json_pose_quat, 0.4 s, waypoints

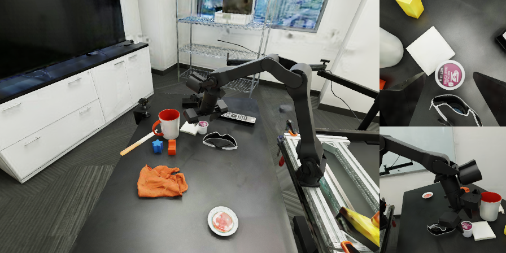R 370 -243 59, 16 -26 -95, -85 -53 0, 76. Camera 366 475 581, 7 -79 -61, -100 -9 0
{"arm": {"position": [0.370, -0.243, 0.059], "rotation": [0.077, 0.864, -0.479, 0.135], "gripper": 0.076}}

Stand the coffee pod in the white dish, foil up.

{"arm": {"position": [0.373, -0.246, 0.040], "rotation": [0.079, 0.865, -0.477, 0.135]}}
